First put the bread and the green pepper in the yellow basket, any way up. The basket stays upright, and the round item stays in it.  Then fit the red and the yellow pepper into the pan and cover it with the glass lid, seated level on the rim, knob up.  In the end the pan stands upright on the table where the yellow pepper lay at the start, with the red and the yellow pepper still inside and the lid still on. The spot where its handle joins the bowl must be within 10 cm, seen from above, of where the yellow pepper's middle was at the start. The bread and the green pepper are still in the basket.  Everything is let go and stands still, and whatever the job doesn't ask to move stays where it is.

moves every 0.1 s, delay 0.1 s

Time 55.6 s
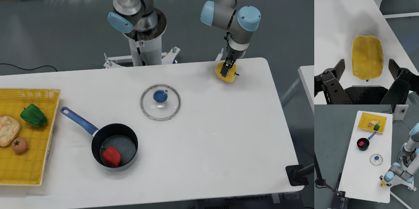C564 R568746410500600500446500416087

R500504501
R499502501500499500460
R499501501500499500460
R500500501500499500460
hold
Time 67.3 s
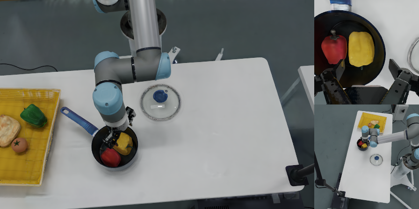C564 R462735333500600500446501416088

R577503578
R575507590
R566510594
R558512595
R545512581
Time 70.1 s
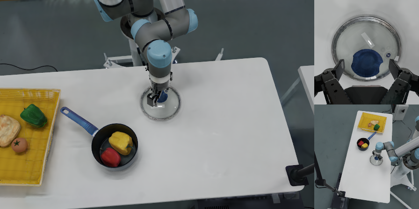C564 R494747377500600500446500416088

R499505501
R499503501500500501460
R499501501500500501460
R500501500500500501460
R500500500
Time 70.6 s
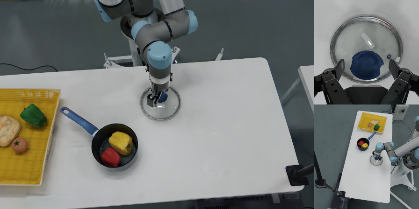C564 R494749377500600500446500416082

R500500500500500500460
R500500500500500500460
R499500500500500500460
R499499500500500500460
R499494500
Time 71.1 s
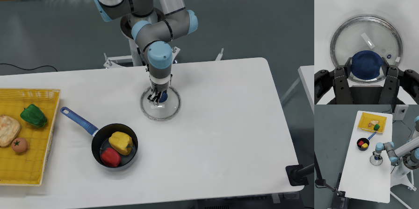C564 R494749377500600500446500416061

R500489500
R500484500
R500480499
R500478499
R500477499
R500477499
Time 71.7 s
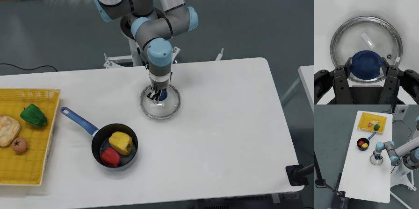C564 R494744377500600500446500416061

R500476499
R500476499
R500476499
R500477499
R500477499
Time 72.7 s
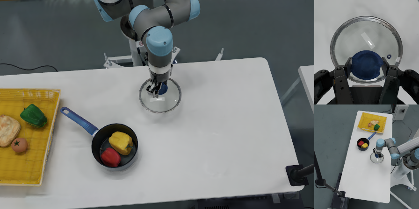C564 R494731377500600500446500416061

R500487499
R500492499
R501495499
R501497499
R501498499
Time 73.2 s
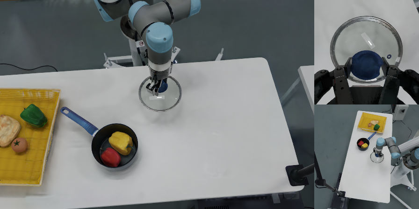C564 R494728377500600500446500416061

R500498499
hold
hold
hold
hold
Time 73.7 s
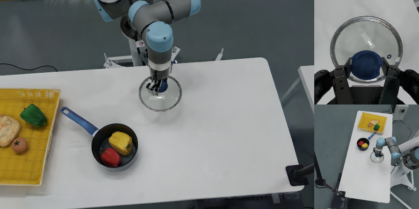C564 R494727377500600500446500416061

hold
R497499493
R490495475
R478491449
R460488421
R440487397
R447490414
R431493407
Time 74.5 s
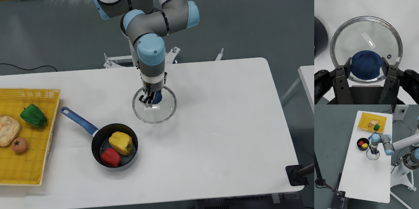C564 R485723356500600500446500416061

R417497407
R431499427
R422502428
R423505438
R433506450
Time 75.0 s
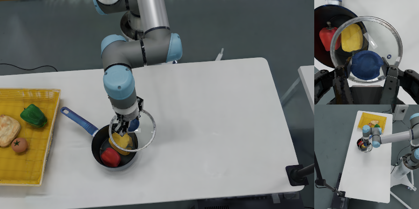C564 R466722334500600500446500416061

R451506465
R469505479
R484504490
R492503495
R497502498
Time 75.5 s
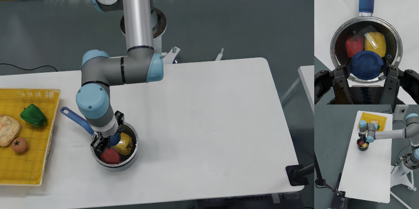C564 R452723323500600500446500416061

hold
R502501502
R503500502
R503500502
R503500502
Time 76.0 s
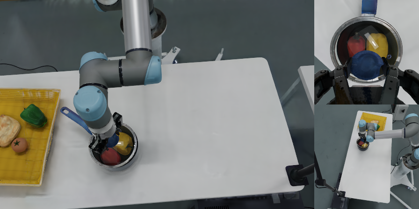C564 R452724322500600500446500416061

R503498501
R501497501
R500498500
hold
hold
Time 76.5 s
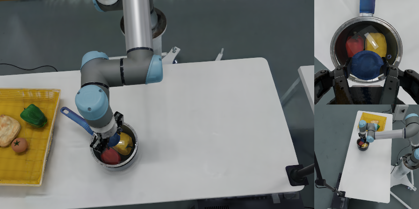C564 R452724323500600500446500416061

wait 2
R499502500
R499503500
R500505500
R500506500
R500507500
R500508500
R500507501
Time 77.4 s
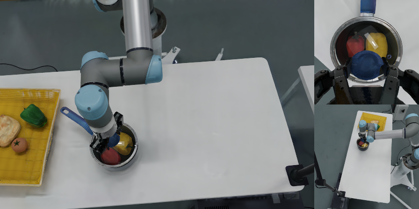C564 R452724323500600500446500416061

R500507501
R500507501
R500507501
R500507501
R500507501
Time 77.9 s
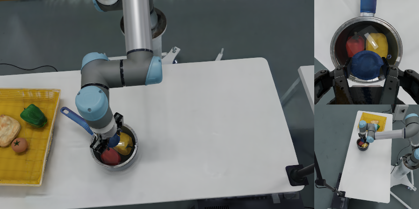C564 R452725323500600500446500416061

R501507501
R501507501
R501507501
R501507500
R501506500
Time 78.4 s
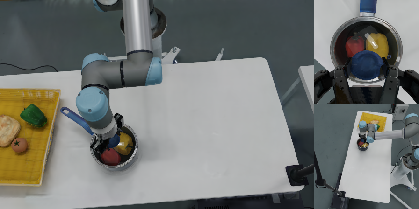C564 R452727323500600500446500416061

R501505500
R501504501
R501503501
R501502501
hold
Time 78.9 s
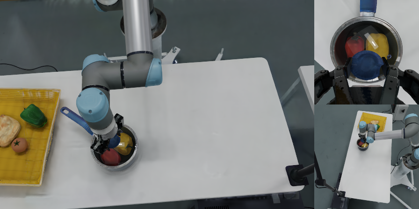C564 R452728323500600500446500416061

hold
hold
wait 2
R499500500500500500519
R499500500500500500519
R499499500500500500519
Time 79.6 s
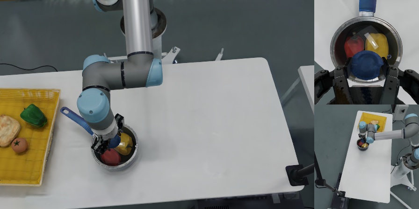C564 R452728323500600500446500416061

R499499500500500500519
R499494500500500500518
R499489500
R500484499
R500481499
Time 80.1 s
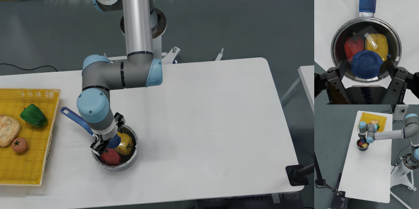C564 R452727323500600501446501416080

R500478499499500500484
R500477499499500500484
R500477500499500500484
R500477500
R500477500500500500495
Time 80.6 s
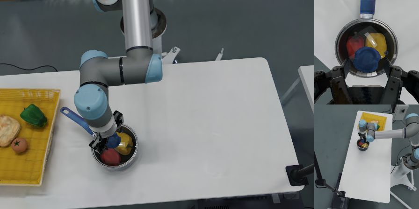C564 R452722323500600500446500416066

R500476500
R500481500
R500486499
R500491499
R500494499
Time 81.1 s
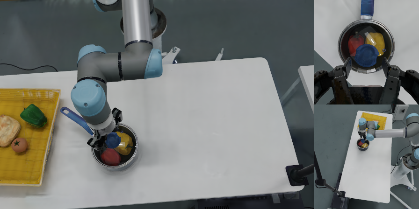C564 R452717323500600501446501416064

R500496500
R500497500
R500497500
hold
hold
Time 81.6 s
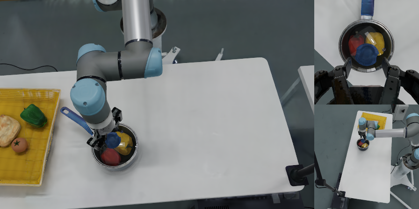C564 R452715323500600501446500416064

hold
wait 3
R485508509500501500500
R453524530500504500500
R423539553500507500500
R417542561500508500500
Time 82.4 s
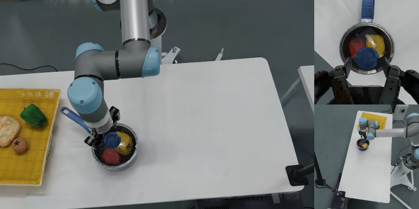C564 R446718326500600500445500417064

R434534550500506500500
R457523535500504500500
R477513520
R489507510
R495503505
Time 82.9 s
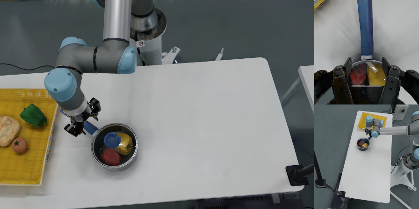C564 R430726338500600500440500420064

R498502503
hold
hold
hold
hold
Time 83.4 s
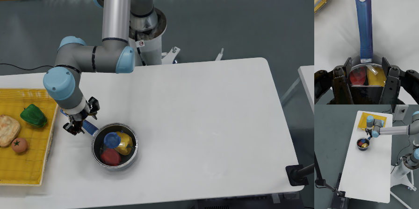C564 R429727339500600500440500420064

hold
R500505499
R500511499
R500516499
R500522499
R501525500
R501525500
R501526500
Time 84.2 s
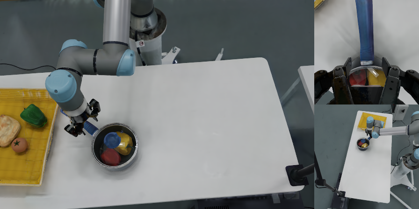C564 R429731338500600500440500420064

R500526500
R500525500
R500523500
R500520500
R500518501
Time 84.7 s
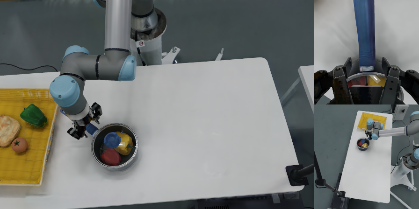C564 R429738338500600500440500420064

R500516501
R500514501
R500512501
R500509500
R500507500
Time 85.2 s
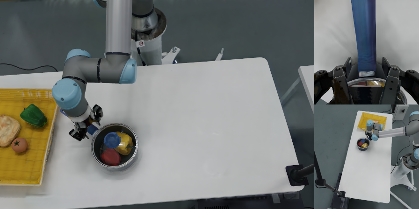C564 R429741338500600500440500420064

R500505500500500500460
R500503500500500500460
R500502501500500500460
hold
R500501501500500500460
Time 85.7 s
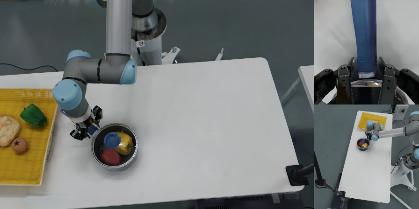C564 R429742338500600500440500420044

R500500500500500500464
R500500500500500500465
R500500500501500500464
R500497501
R501495501
R506495504
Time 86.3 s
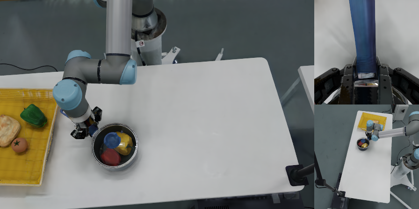C564 R429742338500600500440500420035

R512495506
R517495508
R520495510
R521496510
R522496510
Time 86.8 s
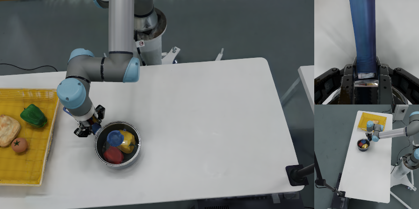C564 R433742341500600501440501420036

R522496510
R520496509
R520496510
R521496510
R521496510
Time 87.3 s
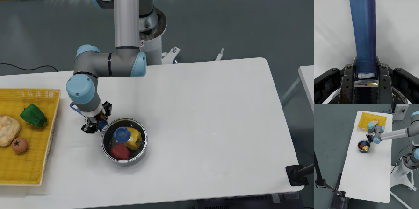C564 R438742344500600501440501420035

R522496511
R522496511
R523496511
R523496511
R521497509
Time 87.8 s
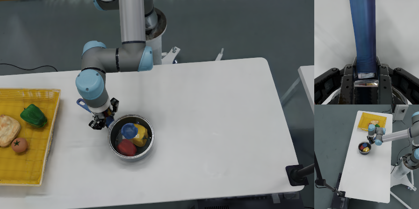C564 R445742348500600501440501420035

R520497509
R520497509
R521497510
R522496511
R523496511
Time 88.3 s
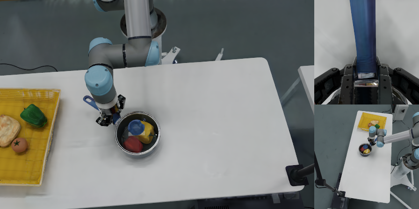C564 R450742351500600501440501420035

R523496511
R523496511
R520497510
R520497510
R521497510
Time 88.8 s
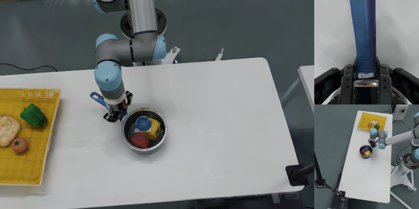C564 R457742355500600501440501420035

R522497510
R522497510
R523497511
R523496511
R523496511
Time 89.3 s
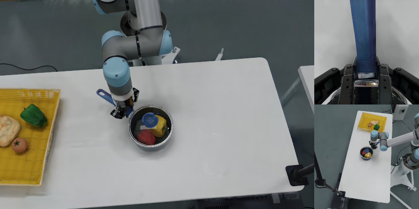C564 R463742358500600501440501420035

R520496510
R520497509
R520497510
R521497510
R522497511
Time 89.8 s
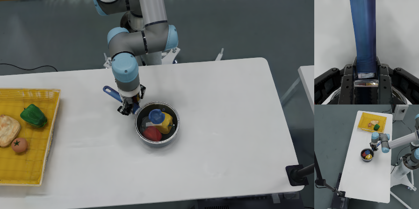C564 R469742362500600501440501420035

R523497511
R523497511
R523497511
R521497510
R521497510
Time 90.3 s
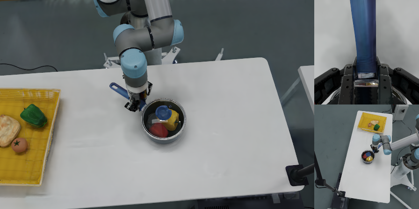C564 R475742365500600501440501420035

R521497510
R522497510
R522497510
R523497511
R523497511
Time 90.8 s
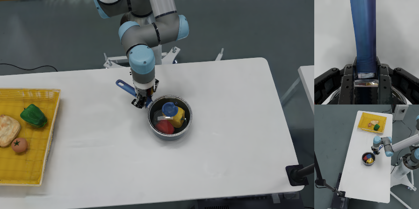C564 R482742369499600501440500420035

R523497511
R520497510
R520497510
R521497510
R522497510
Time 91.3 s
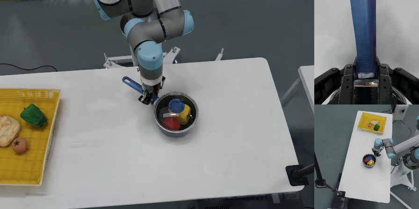C564 R488742373499600501440500420035

R522497510
R523497511
R523497511
R523497511
R521497510
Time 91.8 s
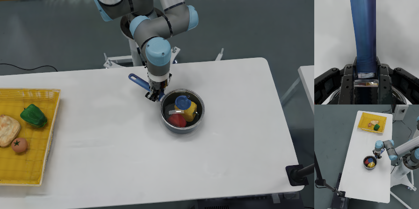C564 R493741376499600501440500420035

R521497510
R521497510
R521497510
R522498511
R523498511
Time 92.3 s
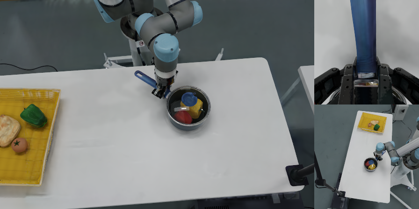C564 R499741379499600501440500420035

R523498511
R523497511
R521497510
R521497510
R521497510
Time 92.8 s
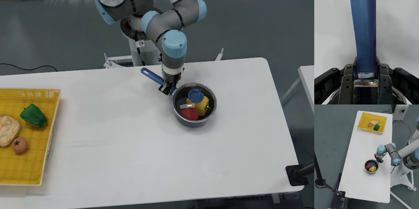C564 R506741383499600501440500420035

R522497511
R522497511
R523497511
R523498511
R523498512
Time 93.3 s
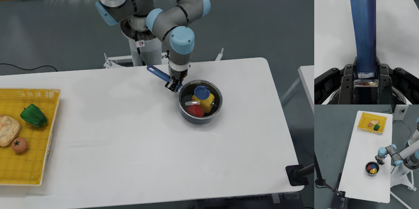C564 R512741386499600501440500420035

R521498510
R521497511
R521497510
R522497511
R522497511
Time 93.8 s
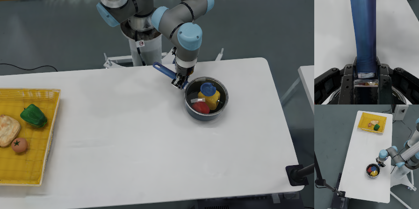C564 R518741390499600501440500420035

R523498511
R523498512
R523498512
R521497510
R521497510
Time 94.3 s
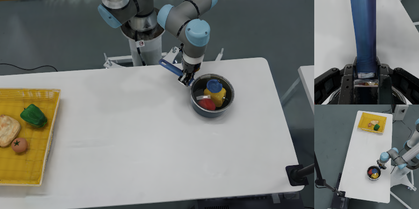C564 R525741394499600501440500420035

R521497510
R521497511
R522497511
R523497512
R523498512
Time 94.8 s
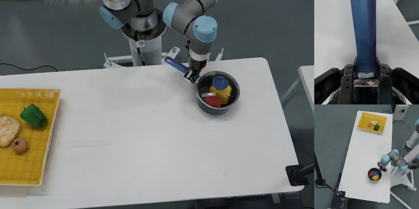C564 R530741397499600501440500420035

R523498512
R521498510
R521498510
R521498510
R522498511
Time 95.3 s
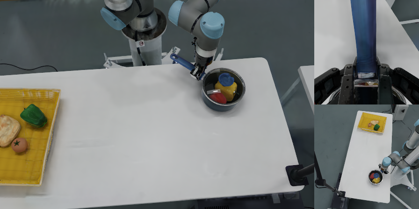C564 R537741401499600501440500420035

R523498511
R524498511
R524497511
R524497511
R521497510
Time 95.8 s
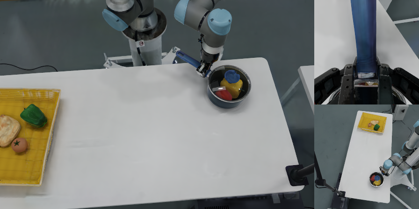C564 R542741404499600501440500420035

R521498510
R520498510
R519498509
R518498509
R517498508
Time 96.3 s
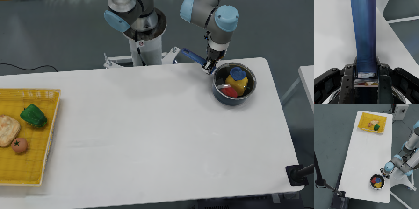C564 R548741407499600500440500420035

R516499508
R515499507
R514499506
R512498505
R511498505
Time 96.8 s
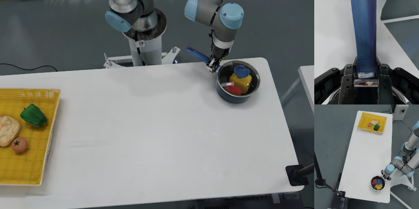C564 R552741410499600501440500420035

R510498504
R510498504
R509498503
R508498503
R507498503
